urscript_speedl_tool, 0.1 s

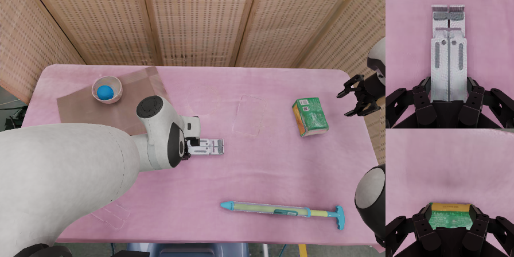R 570 656 362, -18 98 -3, 10 -1 -99, 68. L -13 739 226, 26 96 -1, -1 0 -100, 61. Camera 762, 1 93 37, 100 -1 0

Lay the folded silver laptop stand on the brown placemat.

speedl(in_tool([0.007, 0.027, 0.031, -0.09, 0.02, 0.08]), a=5) # right
rq_move(52) # right
speedl(in_tool([0.000, 0.000, 0.000, 0.00, 0.00, 0.00]), a=5) # left
rq_move(174) # left
